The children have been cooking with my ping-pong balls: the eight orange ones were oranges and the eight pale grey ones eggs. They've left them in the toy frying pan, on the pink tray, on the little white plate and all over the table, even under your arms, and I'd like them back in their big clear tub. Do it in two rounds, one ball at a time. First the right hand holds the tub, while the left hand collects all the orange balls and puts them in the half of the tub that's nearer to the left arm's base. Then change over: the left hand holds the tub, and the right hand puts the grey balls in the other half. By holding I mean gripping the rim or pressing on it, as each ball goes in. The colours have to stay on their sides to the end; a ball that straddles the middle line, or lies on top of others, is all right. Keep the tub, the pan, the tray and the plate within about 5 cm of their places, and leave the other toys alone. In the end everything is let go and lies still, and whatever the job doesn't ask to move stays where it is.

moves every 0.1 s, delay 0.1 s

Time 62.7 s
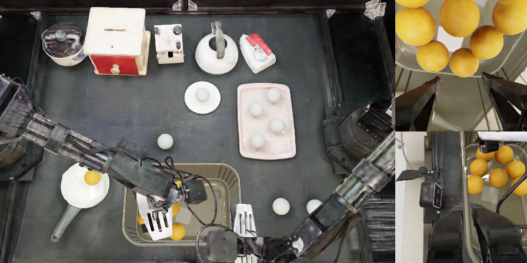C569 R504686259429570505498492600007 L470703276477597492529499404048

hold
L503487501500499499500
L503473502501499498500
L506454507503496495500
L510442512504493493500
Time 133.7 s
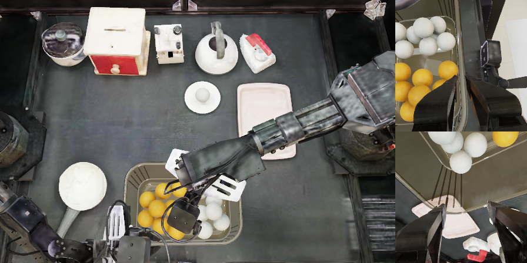C569 R508677300517597517413506549048 L481686259570571508502510401007

R494512581500520503500
R496523579500518502500
R497530574500517502500
R498534573500516502500
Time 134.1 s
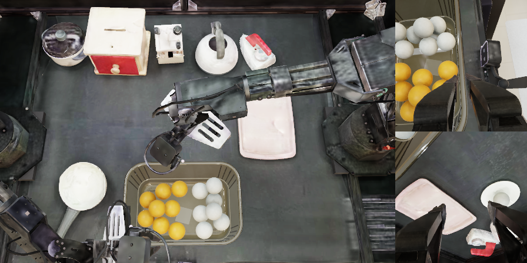C569 R504682327516598513427503568048 L481686259570571508502510401007

R498538571500516502500
R499543572501516501500
R502544557500512500500
R504544543500509499500
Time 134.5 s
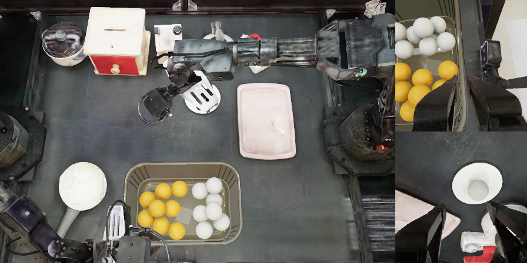C569 R501691349513599510439500579048 L481686259570571508502510401007

R505531521500504498500
R504519508
R504510502
R504509501
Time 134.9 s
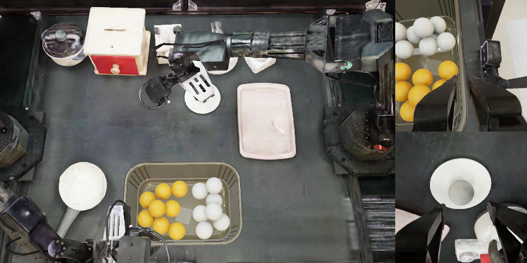C569 R501698356513599510444499583048 L481686259570571508502510401007

R505509501
R505509501
R504507502
R502503502
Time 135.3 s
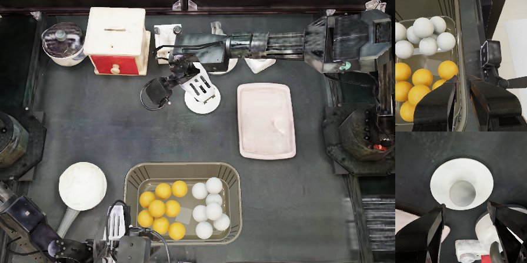C569 R502700356514598510444500583048 L481686259570571508502510401007

R501502501
hold
hold
hold
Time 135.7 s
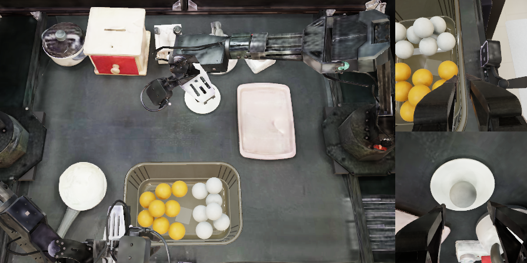C569 R502701357515598510444500583048 L481686259570571508502510401007

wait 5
R504512501500501500508
R509525500500500500508
R510531502500500500505
R507531502
R504520501
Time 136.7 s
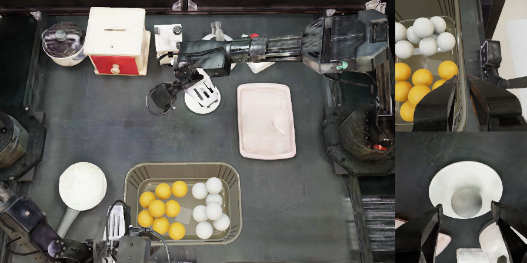C569 R504708357515598510443500582056 L481686259570571508502510401007

R503509501
R502503500
R501502500
hold
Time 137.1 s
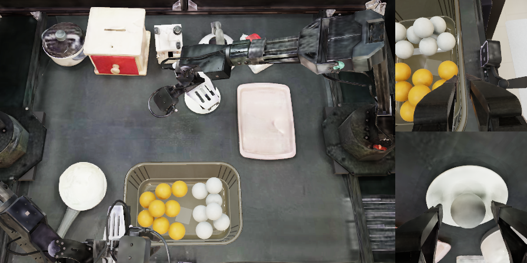C569 R505711357515598510443500582056 L481686259570571508502510401007

hold
R501501500500501500466
R501501500500501500466
R500489495500503500468
R498475490500505500481
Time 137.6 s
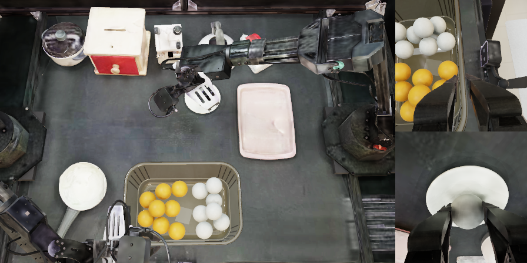C569 R505712357515598510444500583031 L481686259570571508502510401007

R496459472501515500481
R493446455502523502481
R493443439503527503490
R495444435503529503490
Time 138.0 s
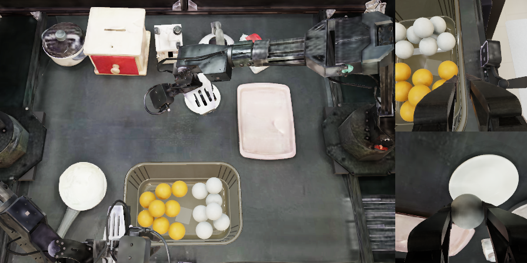C569 R506699345520598507470499595031 L481686259570571508502510401007

R497446434503532503490
R497446435502533502490
R498450434502533502490
R499453431502534502490
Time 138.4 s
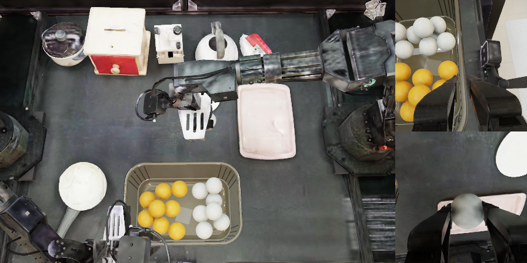C569 R507685326522597504508494599031 L481686259570571508502510401007

R500465428502535501490
R500475427502537501490
R500498429501537501490
R501518431501536500490
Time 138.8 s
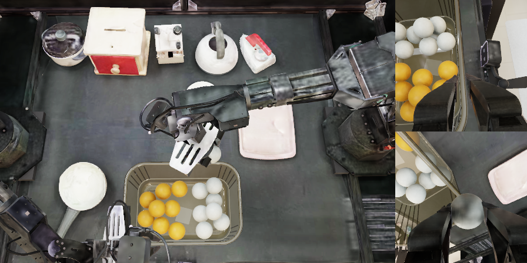C569 R509676302523597497554490583031 L481686259570571508502510401007

R501537437501534499490
R503547442501532498490
R503549451500528499490
R503545456500524499490
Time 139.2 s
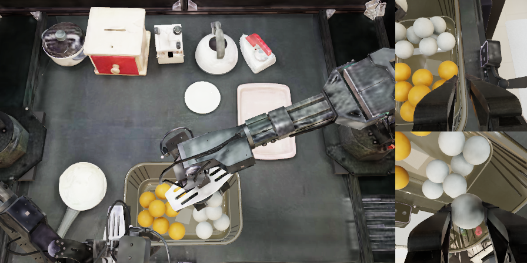C569 R510689281520597489585488551031 L481686259570571508502510401007

R502537470500516499490
R502530481500509500490
R502517491500503500490
R501507495
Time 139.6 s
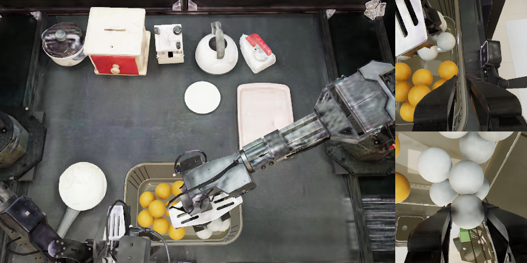C569 R510701271518597485594487533031 L481686259570571508502510401007

R502501496
R502500496
R502500496
R502500496
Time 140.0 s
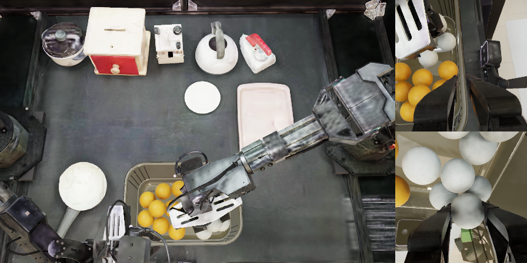C569 R510702271518597485594487532031 L481686259570571508502510401007

R502500497
hold
hold
hold
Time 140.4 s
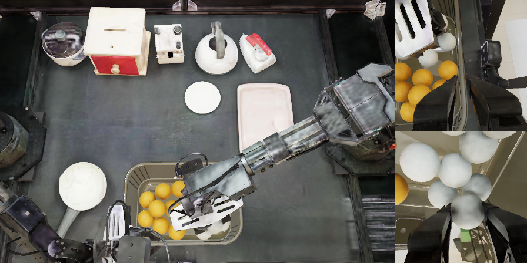C569 R511703270519597486594487533031 L481686259570571508502510401007

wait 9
R499500500500500500518
R500499500500500500518
R500500500500500500514
hold
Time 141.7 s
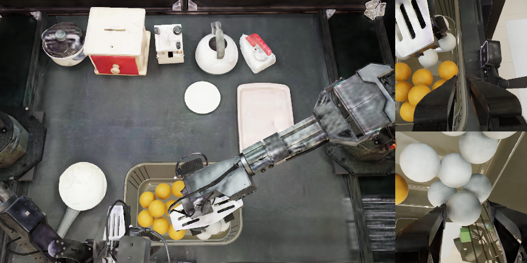C569 R511703270519597486594487533048 L481686259570571508502510401007

hold
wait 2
R498487501
R496472501499501501500
R495451504498501504500
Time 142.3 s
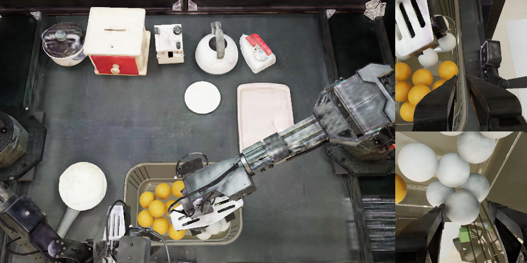C569 R511701271520597486593486533048 L481686259570571508502510401007

R496434508498502508500
R504428511497502510500
R511431514497503510500
R514449513498502508500
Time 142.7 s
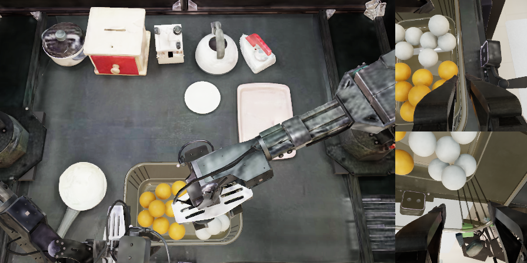C569 R513679272512598482595494532048 L481686259570571508502510401007

R514467511499502506500
R508484508500501503500
R502493505
R500497504
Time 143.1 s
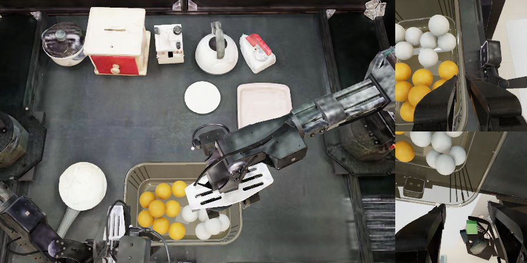C569 R517671274507598481595499531048 L481686259570571508502510401007

R499498503
R499498503
R499498503
R499498503
R499498502
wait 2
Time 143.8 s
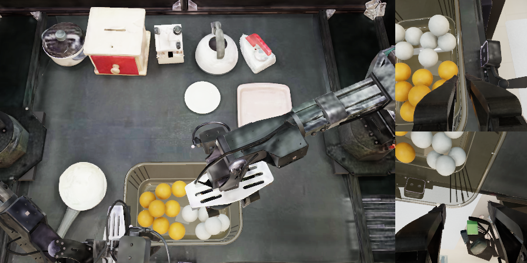C569 R516670275507598481595499531048 L481686259570571508502510401007

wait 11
L499500500500500500530
L500501500500500500530
L500501500500500500522
L500500500500500500505
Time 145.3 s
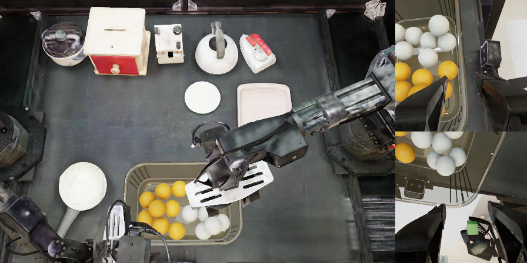C569 R516670275507598481595499531048 L481686259570571508502510400033

hold
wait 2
L499489500
L498478499
L494460499
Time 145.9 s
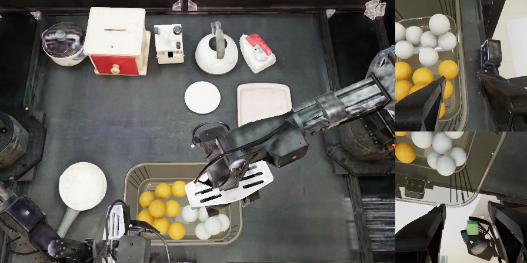C569 R516670275507598481595499531048 L480685259570571509502510401036

L491447498
L486447495
L484453494
L486465494
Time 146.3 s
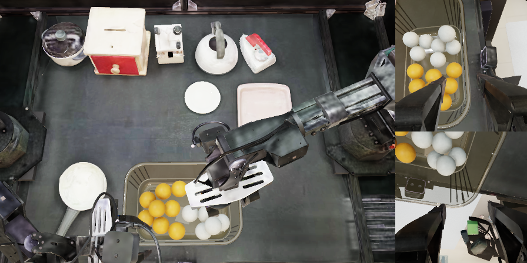C569 R516670275507598481595499531048 L477670260570571509503511401036

L489474495
L494484496
L497491496
L499494497
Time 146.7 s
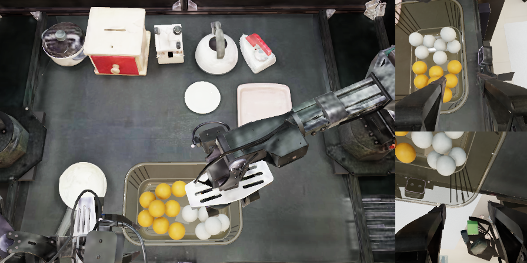C569 R516670275507598481595499531048 L474663259570571510503510401036

L500495496
L500494496
L500496497
L500499498
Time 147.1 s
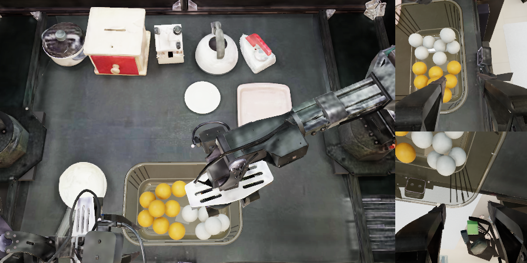C569 R516670275507598481595499531048 L474662259570571509503510401036

hold
hold
hold
hold
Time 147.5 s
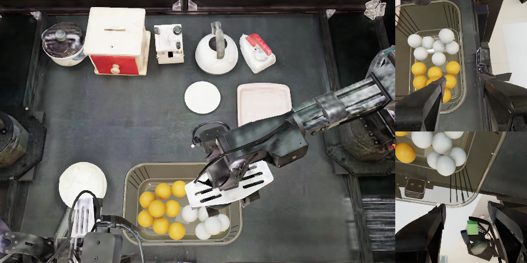C569 R516670275507598481595499531048 L474661259570571509502510400036

hold
hold
hold
hold
